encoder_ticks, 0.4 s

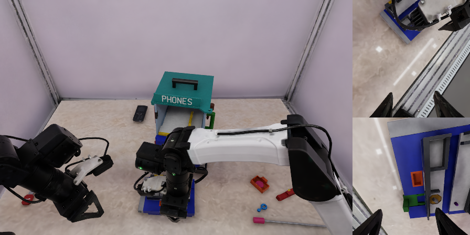R joints 69 128 107 -68 1 -9, 157 7 57, 0 0 -100, 98 -21 0, 79. L joints -50 53 46 -58 13 -9, 110 212 150, 9 -45 -89, -71 -65 26, 59. Camera -174 19 664, 76 -2 -65, -2 -100 0
2835,3508,3268,1269,2056,1949,79,1483,2656,2571,1393,2195,1950,59

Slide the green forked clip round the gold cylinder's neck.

2812,3512,3283,1258,2056,1860,80,1483,2656,2571,1393,2195,1950,60
